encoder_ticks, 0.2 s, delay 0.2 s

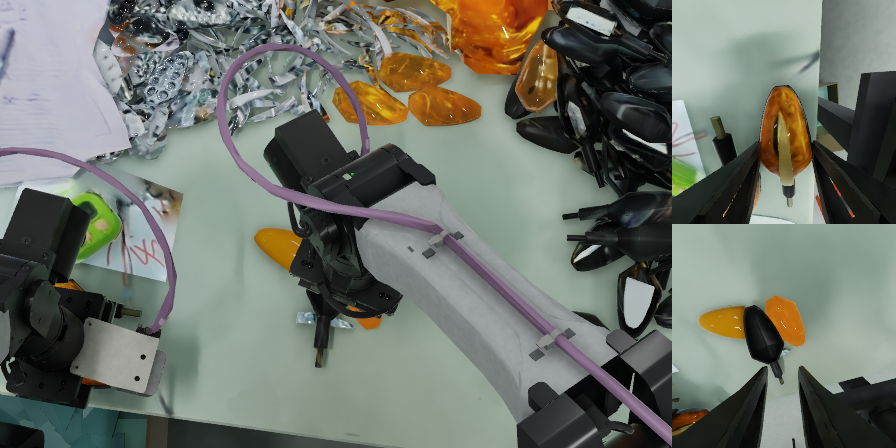R joints 40 96 66 -61 6 55, 232 -58 90, 6 -8 -99, -27 -96 6, 30. L joints -5 63 25 -52 9 88, 126 193 27, -2 -15 -99, -100 5 1, 51. Camera 4 -3 839, 36 -4 -93, 13 -99 9
2498,3138,2802,1356,2112,2676,30,1990,2770,2332,1456,2145,3050,51

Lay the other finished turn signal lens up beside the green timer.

2513,3139,2804,1354,2056,2543,30,1997,2760,2323,1481,2166,3056,41
